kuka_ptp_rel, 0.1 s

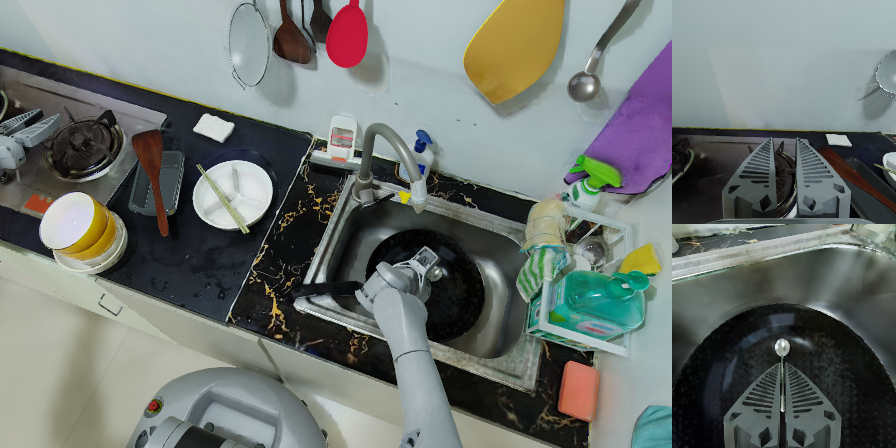R joints -5 -53 -63 -85 114 -21 -59, 639 -371 77, 46 -24 -85, -46 -89 1, 5. L joints 58 39 -39 -116 -38 58 -14, 609 540 373, 93 4 -38, 4 -100 0, 39. Camera 184 -309 1157, 44 16 -88, 34 -94 -1

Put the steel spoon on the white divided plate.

R: PTP_REL {A1 -0.48, A2 0.92, A3 -0.60, A4 1.62, A5 -1.25, A6 0.94, A7 1.61}
R: GRIP(24.3)
L: GRIP(40.2)
